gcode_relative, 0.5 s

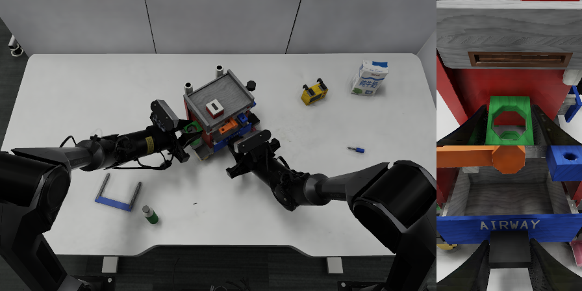R 357 -26 64, 71 50 -50, 58 -82 0, 30. L 380 87 95, 50 -71 -49, -82 -58 1, 32. Camera -14 16 840, 43 1 -90, 2 -100 0

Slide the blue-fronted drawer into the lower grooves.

T1 G91 G1 X9.0 Y6.5 Z1.8 A0.0 B0.0 C0.0 S0.0
T2 G91 G1 X0.3 Y0.0 Z0.0 A0.0 B0.0 C0.0 S0.0
